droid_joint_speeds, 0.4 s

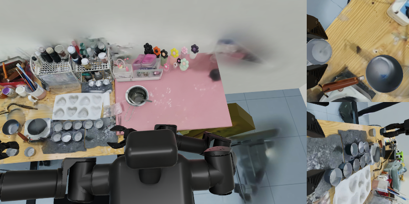R joints -20 -28 69 -126 -26 39 2, 234 213 48, 17 87 -46, 98 -19 0, 66. L joints -7 119 -61 -76 131 42 -11, 187 733 60, 9 6 -99, 65 -76 1, 51. Camera -24 -9 1160, 38 -2 -93, -6 -100 0

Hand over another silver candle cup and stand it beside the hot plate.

[0.00, 0.00, 0.00, 0.00, 0.00, 0.00, 0.00, 0.38, 0.09, -0.29, 0.04, 0.18, -0.07, -0.13, 0.04, 0.57]
